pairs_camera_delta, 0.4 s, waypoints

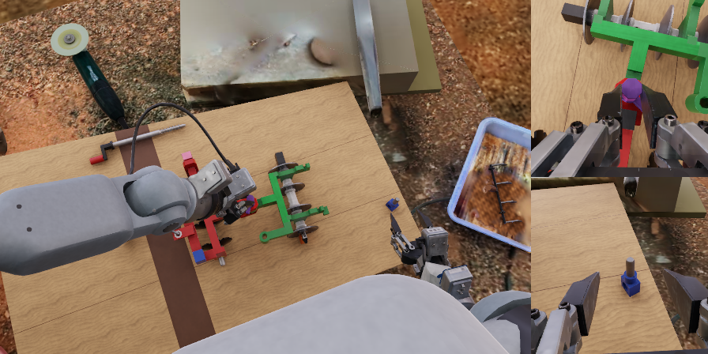R 294 80 1039, -15 -65 74, 98 -17 6, 55. L -33 47 1011, 45 4 89, 49 82 -28, 15. Camera 1213, 0 -32 -95

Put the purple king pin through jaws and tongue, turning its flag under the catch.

R: position x=-1 y=-1 z=+0 rotation rx=-0.1 ry=+0.0 rz=+0.1 grip=+1 | L: rotation rx=+0.4 ry=+2.5 rz=+7.7 grip=-15
